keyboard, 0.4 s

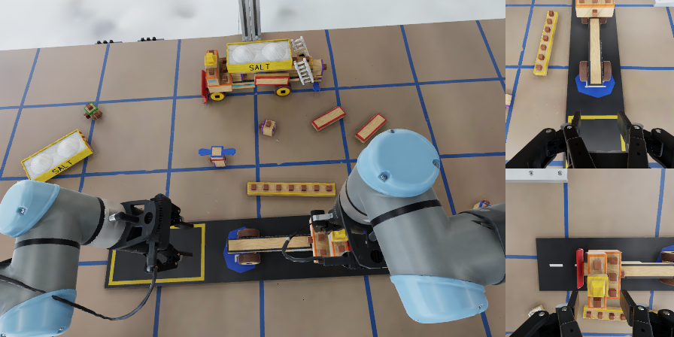R 137 630 143, 0 100 0, -100 0 -6, 56. L -174 665 129, 48 88 2, 4 0 -100, 54. Camera 807, -5 92 40, 100 6 0

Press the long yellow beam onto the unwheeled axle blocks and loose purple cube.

R> a7 w31 i1 q18 j3 x1
